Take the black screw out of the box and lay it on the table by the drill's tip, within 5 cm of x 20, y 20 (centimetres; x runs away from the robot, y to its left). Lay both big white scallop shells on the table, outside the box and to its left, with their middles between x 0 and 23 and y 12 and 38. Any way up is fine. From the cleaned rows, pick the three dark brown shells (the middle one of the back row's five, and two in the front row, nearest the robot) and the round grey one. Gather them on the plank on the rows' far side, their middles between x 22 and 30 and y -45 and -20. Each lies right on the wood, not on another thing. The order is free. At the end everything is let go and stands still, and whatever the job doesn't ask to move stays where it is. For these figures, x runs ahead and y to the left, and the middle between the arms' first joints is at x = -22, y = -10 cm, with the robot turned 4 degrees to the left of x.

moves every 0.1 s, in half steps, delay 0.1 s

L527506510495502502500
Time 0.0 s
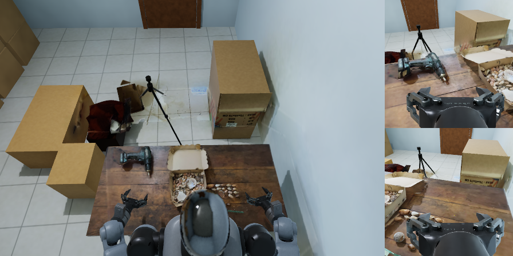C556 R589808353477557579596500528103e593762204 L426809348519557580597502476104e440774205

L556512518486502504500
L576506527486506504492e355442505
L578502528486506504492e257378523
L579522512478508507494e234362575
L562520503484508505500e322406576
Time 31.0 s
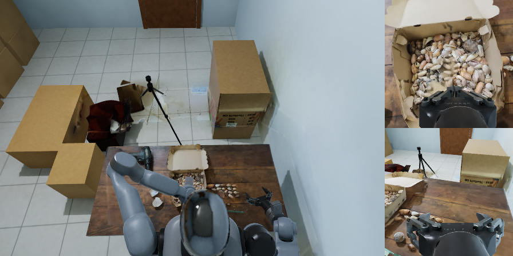C556 R589808353477557579596500528103e593762204 L498838354502596529600501491004e418726349

L500486500
hold
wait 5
L500468500
L500438500
L481418515
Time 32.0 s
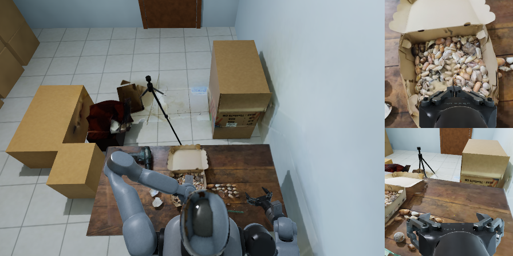C556 R589808353477557579596500528103e593762204 L497833353502596529600501491004e415722347

L456416524
L440448532e418476441
L440482532e425500440
L435502529
L458502521
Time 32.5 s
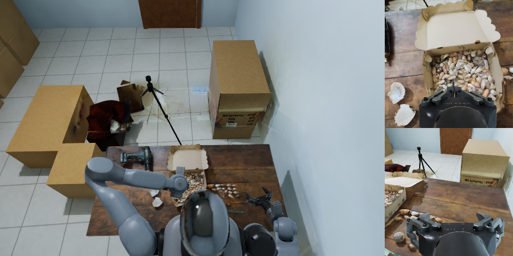C556 R589808353477557579596500528103e593762204 L485820360502596529600500490004e399715336

L455500526
L444502529
L429502537e448510436
L453502525e466514457
L456502524
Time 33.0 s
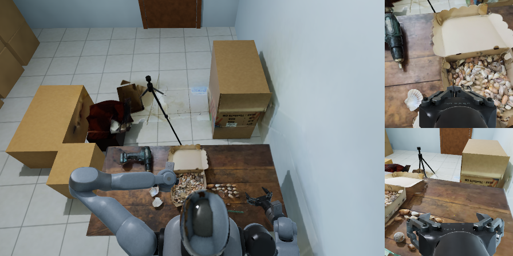C556 R589808353477557579596500528103e593762204 L470820367502596529600501491004e387714322

L447502528
L429504537
L453504525
L451506524
L444510529
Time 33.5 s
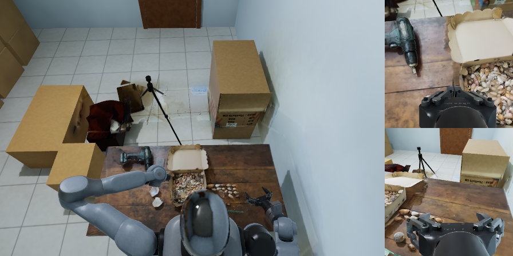C556 R589808353477557579596500528103e593762204 L458821372503596529599500490004e381715312

L427514536e478514457
L453510525e486512475
L467534516
L475556514
L465568511
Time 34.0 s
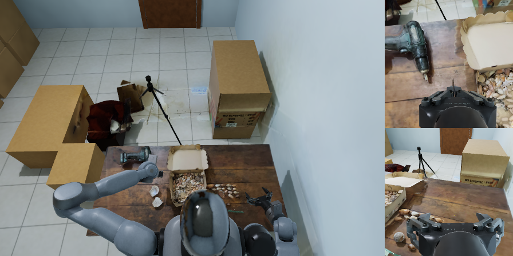C556 R589808353477557579596500528103e593762204 L447827378503595530600500490004e378718307

L476544508
L486538504
L498540504
L498542499
L496534498
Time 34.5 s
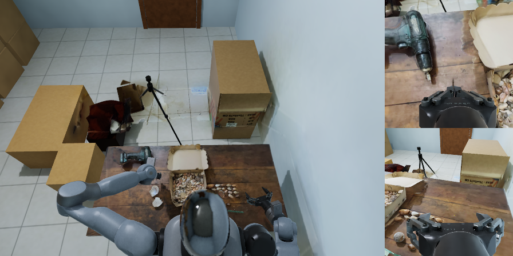C556 R589808353477557579596500528103e593762204 L444837379503595530600500491004e379721309

L496526498
L498522499
L499518502
L497518501
L497516501
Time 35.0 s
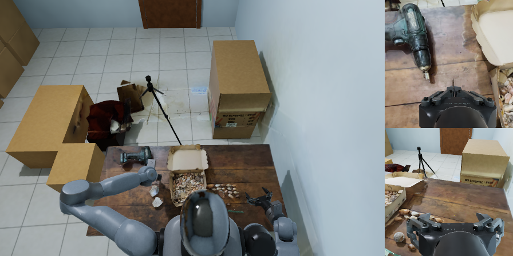C556 R589808353477557579596500528103e593762204 L444842379502595530600500491004e380723311

L498516499
L500516500
L500512500
L499506502
hold
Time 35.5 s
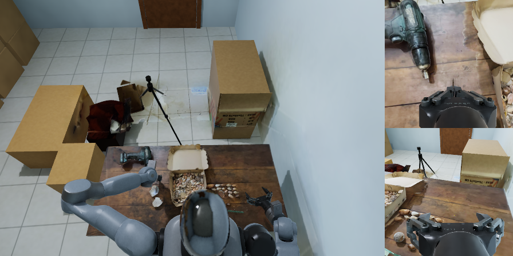C556 R589808353477557579596500528103e594762204 L444844379502596529600500491004e381723312

hold
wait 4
R480512496493494496494 L500500500500500500518
R459526492485486490494 L500498500500500500518
R442532490481480488488e576478527 L500482500500500500514
R435534491480480487491e590478540 L500464500
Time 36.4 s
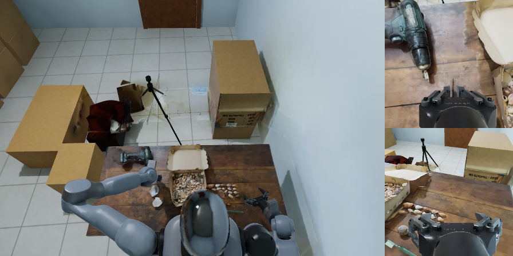C556 R583812352475565571593497535096e601760208 L444844379502596529600501491020e380723312

R453524491486486493494 L502468501
R454520494489486492491 L504454502
R451532490481484488492e641426588 L501436498
R455518495487484491494e638416586 L504444505
R455528483483482489491 L505446503
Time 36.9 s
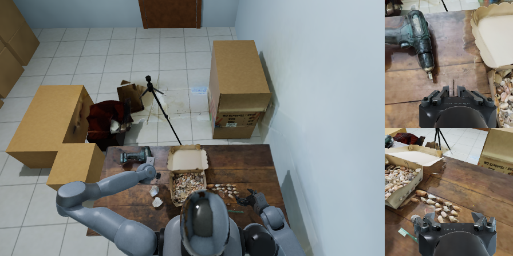C556 R572819350473577558588495548083e625751224 L444832380502595530600501491020e378719308

R448534484481484490492 L502436496
R457526487485482490495 L504440505
R456528488485482490491 L505472503
R446536487481482488492 L503494499
R466522496488486489494
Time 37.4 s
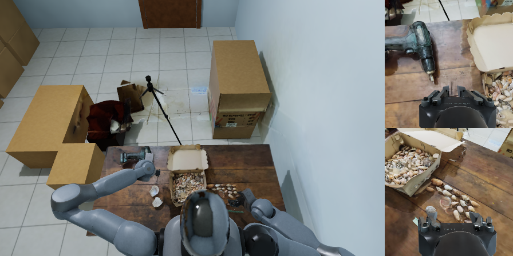C556 R559827346472587541580497560070e646737255 L444824380502596529600500491020e377717305

R470522498488486489491e513482622 Le503484504
R463524497486486488492e504484633 Le504482505
R462528496484484487495e495480656
R478522500490486485500e494474632
R485524499489486483492e489468637
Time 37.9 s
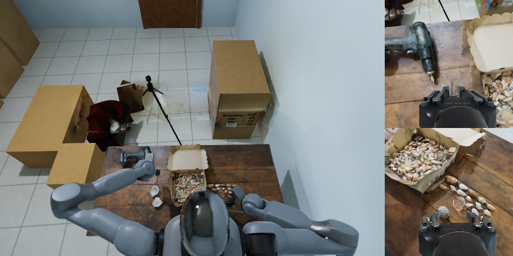C556 R550831344472590532575500566062e648735281 L444823380502596530600500491020e377715305

R487524500489486483492e483466636
R492522503489486483494e479466625
R497518505491488484500e478466606 Le505480507
R500512509495492488500e482474577 Le505480507
R496506507498494495500
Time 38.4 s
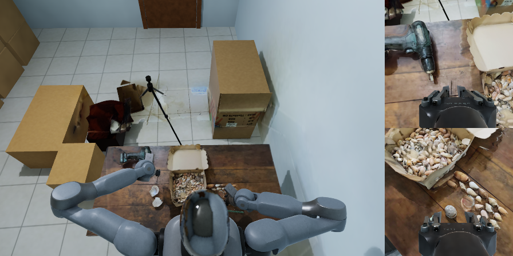C556 R546835344478595523570499572054e645731300 L444823379502596529600500491020e378713306

R493508501497496496500
R489508499497496496500
R491506500496496498500
R495504497 Le505482507
Re493486521 Le505482507
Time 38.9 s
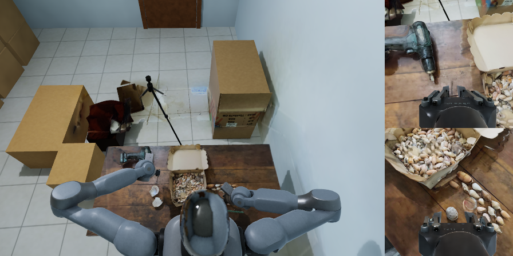C556 R544836343478596520568500574054e643730308 L444824379502596529600500491020e378712306

Re493488517
hold
hold
hold
hold
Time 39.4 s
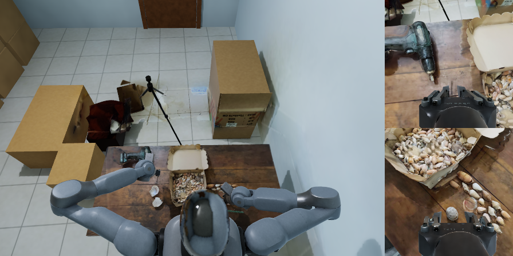C556 R544837343479596520568500574054e642728309 L444824379502596529600500491020e379711307

hold
hold
hold
R500514500500488500500
R501526498500474500500
R505532498499476497500
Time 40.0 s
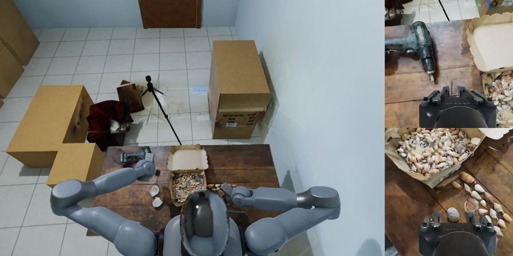C556 R544839343476596517560500580054e641728311 L444823379502596529600500491020e379711307

R504532500499482497500e486484531
R503528499501490498500e484482535
R505524503
R504520502
R501516503
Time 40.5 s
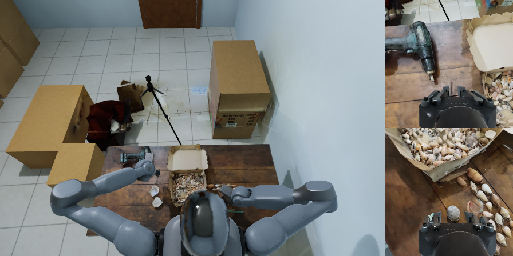C556 R544845343476596516554500584054e639726316 L444823379502596529600500491020e379711307

R503510499500500500460e490486519
R503504499500500500460e492484516
R503500504500500500464
R499500502500500500480
R500500500500500500480
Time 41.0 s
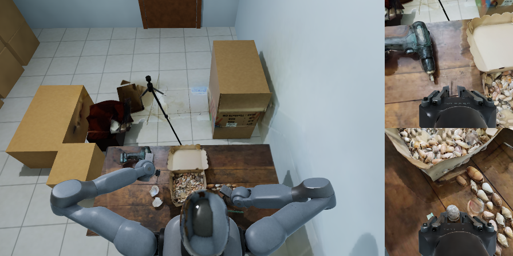C556 R544847343476596515554500584028e638724318 L444823379502596529600500491020e379711307

R500500500500500500480
R500492500
R500482500
R500464500
R500450500e502456496
R497466501e497464505
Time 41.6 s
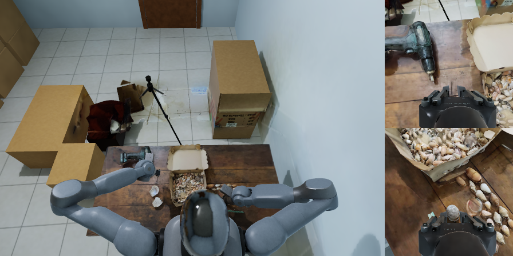C556 R545841342476596515554500584028e639722317 L444823379502596529600500491020e379711307

R497488501
hold
hold
hold
R499480511500494500490
R502458522500490500490
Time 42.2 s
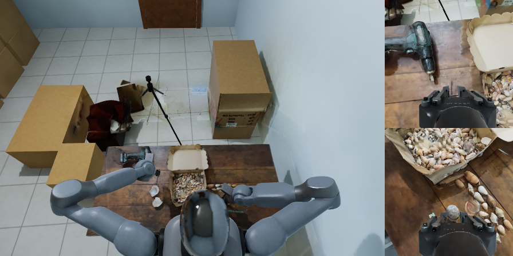C556 R544839342476596515553500585028e638717318 L444823379502596529600500491020e379711307

R508466554503488499490
R512486572502488501490e482456526
R517498579503490499490e473454538
R521500581504490497490
R518504577501490498490
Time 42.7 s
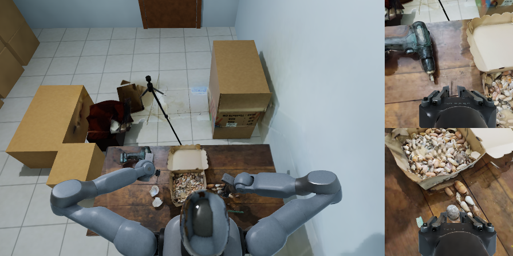C556 R546834356473596512542501591028e634708322 L444823379502596529600500491020e379711307

R517502579501490498490
R517502579503490499490e462464541
R516502581503490499490e457462543
R521502576502490496490
R519506576501490498490
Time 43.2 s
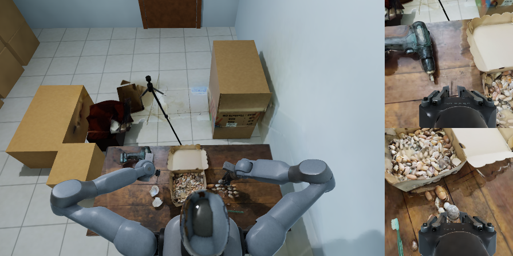C556 R548835373472596509534501594028e627702330 L444823379502596529600500491020e379711307

R517512575501488498490
R518516568501490498490
R512510545
R509520525
R502530513500498500490e481508519
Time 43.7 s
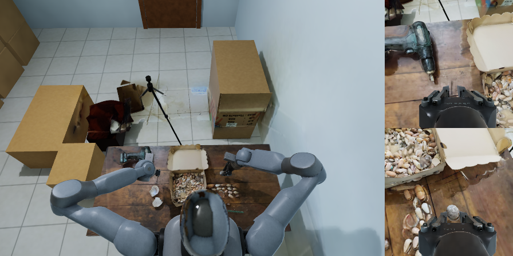C556 R551838387472596508527500596028e620702337 L444823379502596529600500491020e379711307

R503532508e481510519
R506524510
R505520507
R503516506
R502514505
